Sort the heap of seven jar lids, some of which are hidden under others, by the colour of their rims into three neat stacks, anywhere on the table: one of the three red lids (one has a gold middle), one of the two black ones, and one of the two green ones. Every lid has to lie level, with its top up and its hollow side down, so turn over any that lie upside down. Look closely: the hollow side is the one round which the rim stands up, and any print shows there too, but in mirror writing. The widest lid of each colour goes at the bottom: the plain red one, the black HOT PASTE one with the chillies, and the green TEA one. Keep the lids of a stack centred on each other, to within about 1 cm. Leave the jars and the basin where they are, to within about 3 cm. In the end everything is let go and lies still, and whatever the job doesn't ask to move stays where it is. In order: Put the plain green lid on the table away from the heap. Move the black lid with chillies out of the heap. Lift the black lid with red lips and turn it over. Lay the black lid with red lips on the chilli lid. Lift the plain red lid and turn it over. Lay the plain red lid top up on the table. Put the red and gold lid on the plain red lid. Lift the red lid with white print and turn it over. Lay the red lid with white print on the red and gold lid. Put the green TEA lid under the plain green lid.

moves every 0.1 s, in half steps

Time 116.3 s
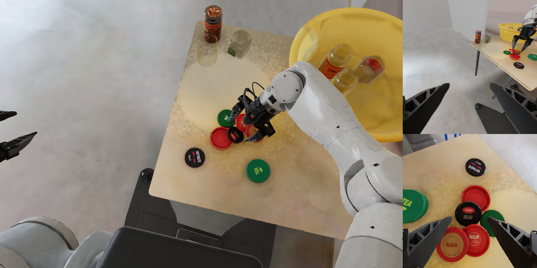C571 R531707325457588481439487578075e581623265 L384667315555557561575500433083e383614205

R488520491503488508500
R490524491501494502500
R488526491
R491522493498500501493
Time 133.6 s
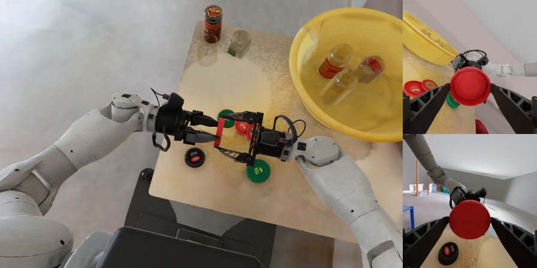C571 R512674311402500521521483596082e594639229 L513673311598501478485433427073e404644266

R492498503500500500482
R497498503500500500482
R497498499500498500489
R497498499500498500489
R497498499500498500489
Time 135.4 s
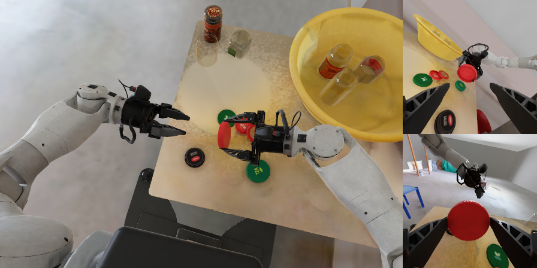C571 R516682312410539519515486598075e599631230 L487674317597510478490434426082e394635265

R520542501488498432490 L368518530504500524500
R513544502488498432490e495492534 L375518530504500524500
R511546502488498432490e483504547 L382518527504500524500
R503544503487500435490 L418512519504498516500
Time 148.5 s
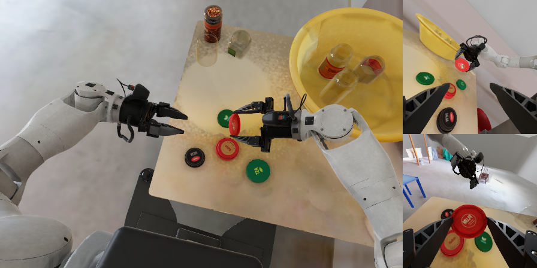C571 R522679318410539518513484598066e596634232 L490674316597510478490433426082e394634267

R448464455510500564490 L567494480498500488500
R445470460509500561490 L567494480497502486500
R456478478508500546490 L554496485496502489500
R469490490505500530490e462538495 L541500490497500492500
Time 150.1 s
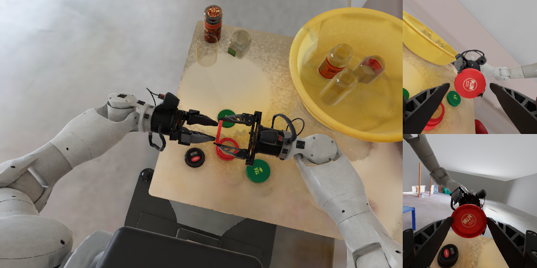C571 R511673312402498519519483597066e588644227 L510673311598500478484433428082e402642267

L519500495500500500494
L513500495500500500494
L506502498500500500475
L503502497500500500478
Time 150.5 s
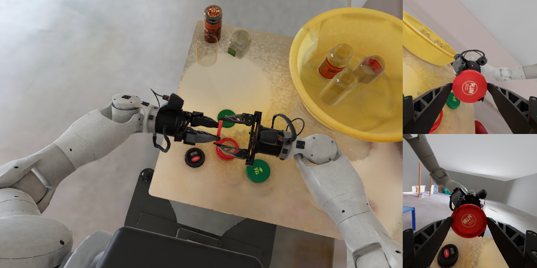C571 R511673311402498519519483597066e588644227 L513673310598500478484433428067e403643267

L500502500500500500487
L499502498500500500490
L499502498500500500490
L499502498500500500490
R501500502500500500518
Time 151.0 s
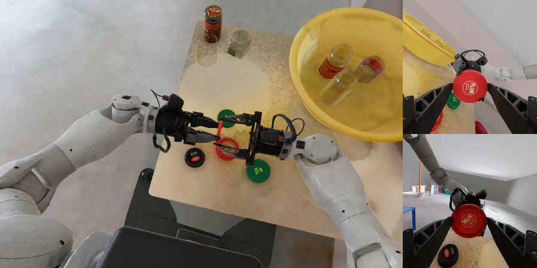C571 R511673311402498519519483597068e588644227 L513673310598500479484433428066e403643267

R501500502500500500518
R506500500500500500513
R512500498
R552502490 L507504502508504510490
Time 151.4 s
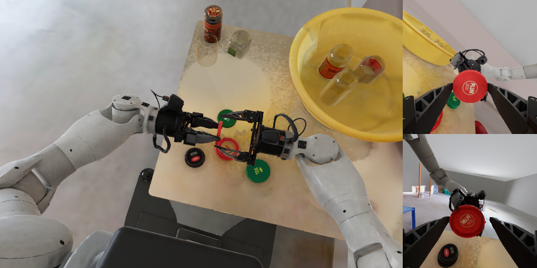C571 R513673311402497519519483597082e590643226 L513674310598501478485433427066e404643268

R587504482 L515508501516510520490
R618508468497508492500 L525514504528518537490
R625506457496512489500 L529524504537524548490
R627506446495512487500 L529524504539526550490
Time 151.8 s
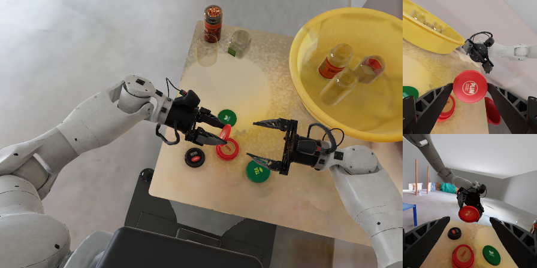C571 R537673305403502525524483596082e598636218 L517679310589534469491446416066e406638276

R624504443495512487500e540446435 L529530502539528550490
R626504442493514486500e535444437 L522534501540528552490
R625502445495514487500 L517536505540526552490
R622504443495514487500 L511538502538526552490
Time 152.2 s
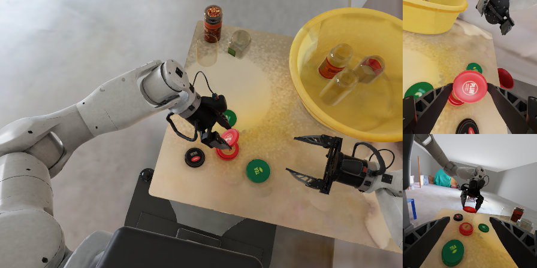C571 R562672294407511534532483593082e605624207 L521688311561573469491468406066e416632288

R621508446493514486500 L511540502538528552490
R593508456493510488500 L507540502540528552490
R567506467495506491500 L503542503540526552490
R534506482 L499540504537526548490
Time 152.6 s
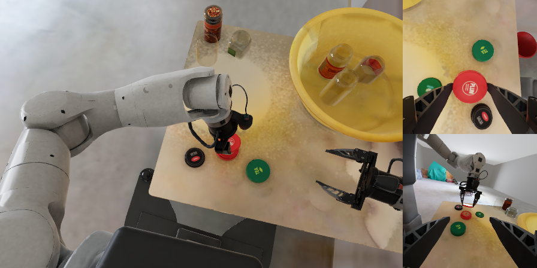C571 R579673287410519539537484592082e608615203 L522697310524596484480489403066e432622299

R514504493 L499536504534524547490
L490526519528516537490e605378539
L488518521522512526490e581422513
L493508515511504513490
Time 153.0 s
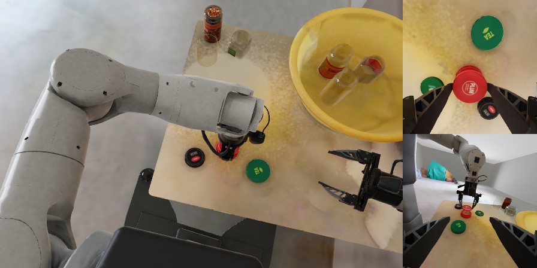C571 R580673287410519539537484592082e608615203 L521702311501600499470499405066e450604306

L500500506
L499498504
Le506488500
Le506488500
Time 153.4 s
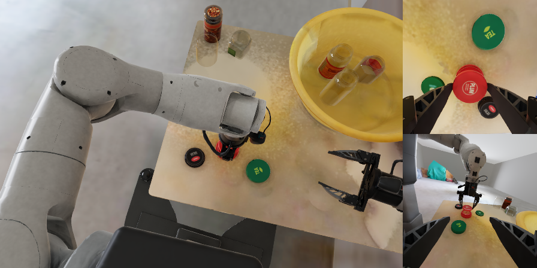C571 R580673286410519539537484592082e608615203 L521702311500600499470499404066e452602306

hold
hold
hold
hold
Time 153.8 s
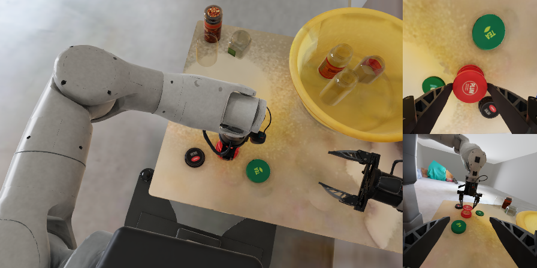C571 R580673286410519539537484592082e608615203 L521702311500600500470500405066e452602306

hold
hold
hold
hold
L500512500
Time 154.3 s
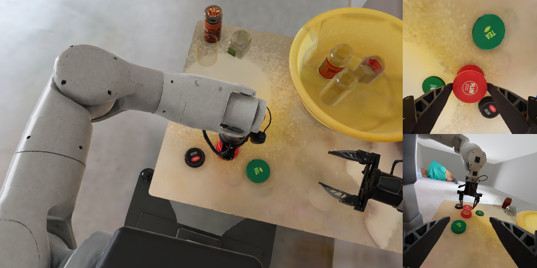C571 R580673286410519539537484592082e608615203 L521702311500600500470500405066e452601306

L499524498501500504490
L499530496
L499528498e520494497
L498520501e519484500
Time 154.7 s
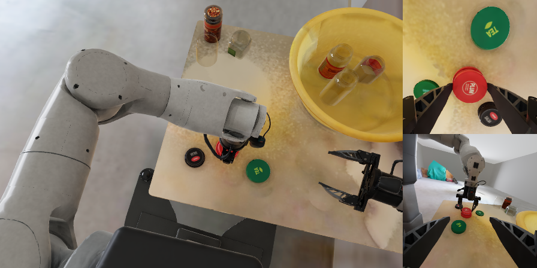C571 R580673286410519539537484592082e608615203 L522707310498600500470499405066e455603305

L498510505
L499506504500500500518
L499504503500500500518
L498502501500500500513e511482500
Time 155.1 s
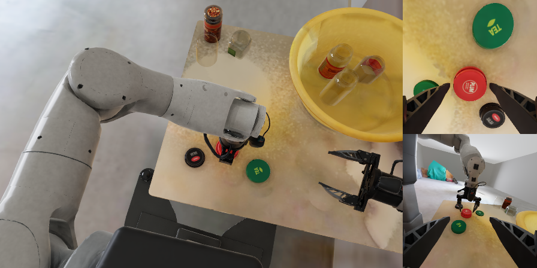C571 R580673286410519539537484592082e608615203 L521709311499600500470499404081e457601305

L499502498e511482500
hold
hold
hold
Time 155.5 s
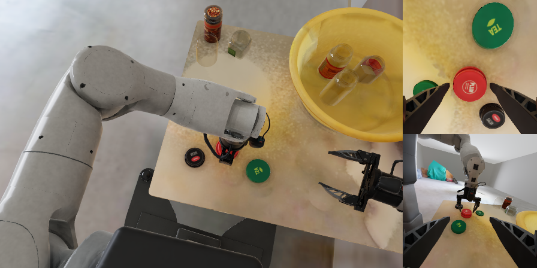C571 R580673286410519539537484592082e608615203 L521709311498600500470500405082e458600305

hold
hold
hold
hold
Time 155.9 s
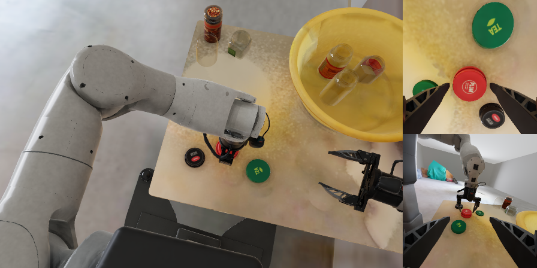C571 R580673286410519539537484592082e608615203 L521709311498600500470500405082e458599305

L500490500
L500480500
L500464523500502500500
L499452545497504499500e512438498
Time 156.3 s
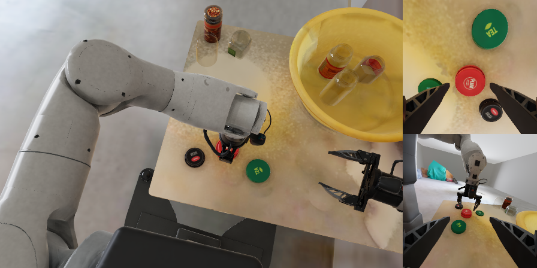C571 R580673286410519539537484592082e608615203 L521704313499600499469498405082e458596305

L499466585499506498500e524448496
L499486609502508499500
L496512612502506499500
L499524603499504498500
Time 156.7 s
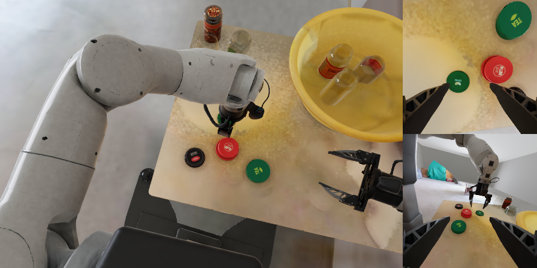C571 R580673286410519539537484592082e608615203 L522702332500600497463498407082e464592304

L497532567
L498528541502500499500
L498518513
L498506505
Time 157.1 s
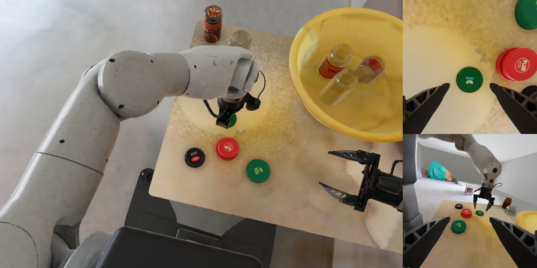C571 R580673286410519539537484592082e608615203 L521707339501600498462498407082e467598303

hold
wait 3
L500518500
L500534500504500499500
L497536499
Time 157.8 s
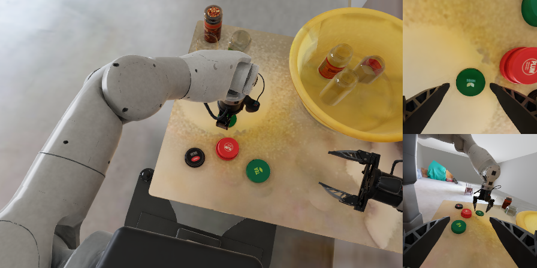C571 R580673286410519539537484592082e608615203 L522711339501600499462499408082e468601302

L497530499
L498522501500500500492
L500514500500500500492
L499506503500500500476
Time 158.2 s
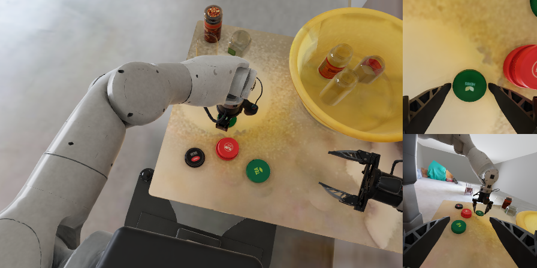C571 R580673286410519539537484592082e608615203 L521715339501600499462500408071e469604302

L501504502500500500480
L500502500500500500488
L500502500500500500491
L497502499500500500491
L497502499500500500491
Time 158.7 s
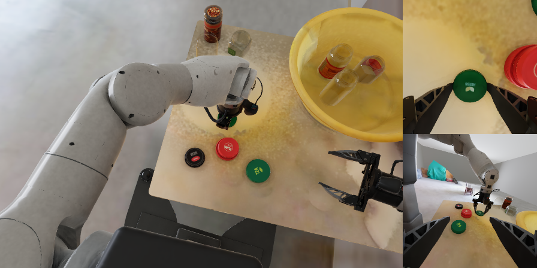C571 R580673286410519539537484592082e608615203 L522715339501600499462500408065e469604302

L497492499
L498482501
L509450484
L519426465
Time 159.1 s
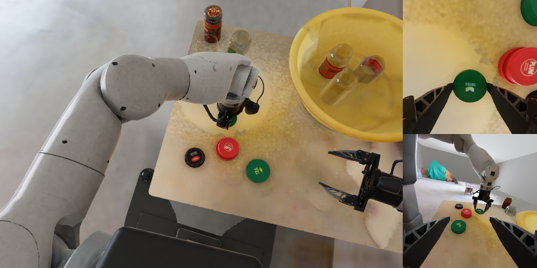C571 R580673286410519539537484592082e608615203 L522709337501600499462500407065e467599303

L541432426
L553450394
L561472374
L564482375e523508492
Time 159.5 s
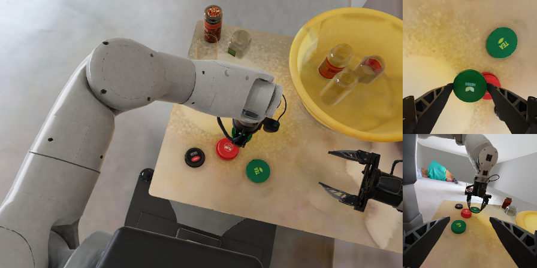C571 R580673286410519539537484592082e608615203 L533700317501600500463500407065e468592303

L562496376499502503490e532524489
L560506377
L545516405
L530522436
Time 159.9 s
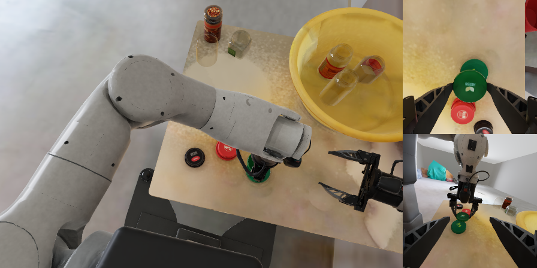C571 R580673286410519539537484592082e608615203 L543701296500600500462500408065e475597300

L515516471e527494486
L507506489e524476489
L500498511
L499498504
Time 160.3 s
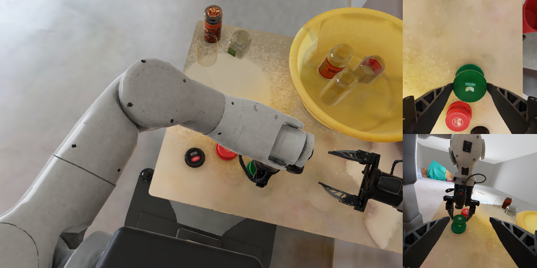C571 R580673286410519539537484592082e608615203 L544703293500600499462499408065e478597298

hold
hold
L502512499
L503526497
L503532497
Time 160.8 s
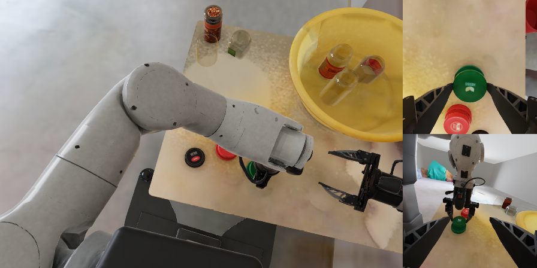C571 R580673286410519539537484592082e608615203 L545706293500600499462499408065e479598297

L502528499e521504486
L500522500e519496489
L498514505
L499506504501500502518
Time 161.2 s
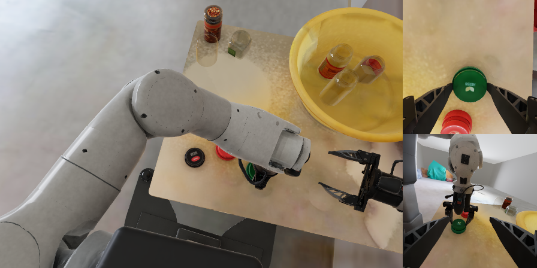C571 R580673286410519539537484592082e608615203 L545710293500600499462499408067e482598296

L500504500501500502518
L500502500500500500514
hold
hold
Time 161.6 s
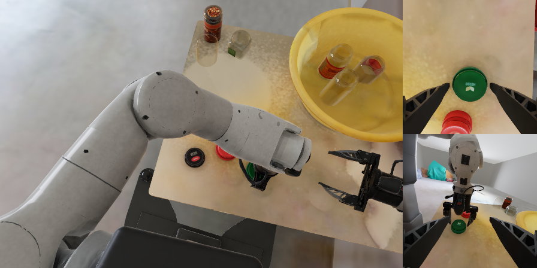C571 R580673286410519539537484592082e608615203 L545710293500600499462499408082e482598295

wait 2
L498492501
L500484500
L498448501
L494418500
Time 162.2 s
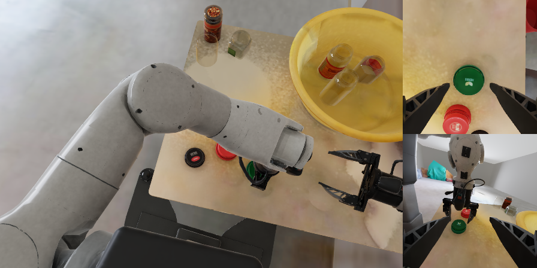C571 R580673286410519539537484592082e608615203 L544703293499600499462499407082e480593297

L476402509
L454400508e454402514
L454428508e465414504
L465458508
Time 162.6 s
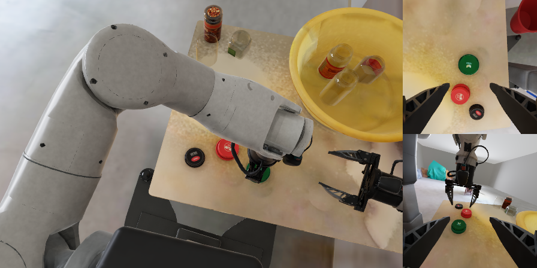C571 R580673286410519539537484592082e608615203 L537687295500600499462499407082e473578299

L477486502
L494496500
hold
hold
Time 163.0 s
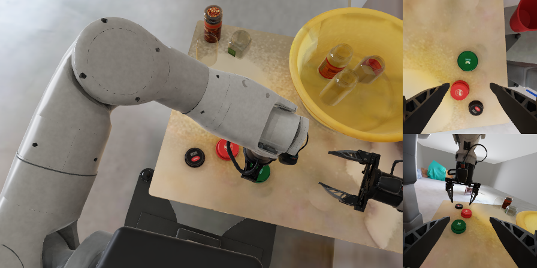C571 R580673286410519539537484592082e608615203 L535686295499600499462499408082e471576299

hold
hold
hold
hold
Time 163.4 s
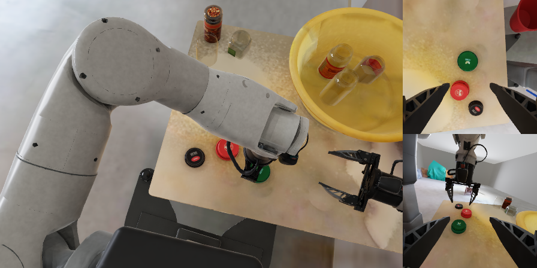C571 R580673286410519539537484592082e608615203 L535686295500600499462499408082e471576299

hold
hold
hold
hold
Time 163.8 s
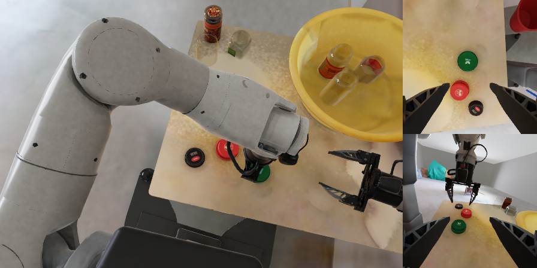C571 R580673286410519539537484592082e608615203 L535686295500600499462499408082e471576299

hold
hold
hold
hold
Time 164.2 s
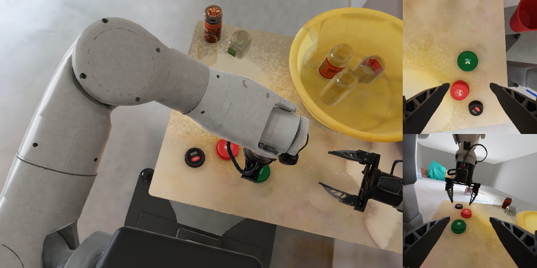C571 R580673286410519539537484592082e608615203 L535686295500600499462499408082e471576299

done
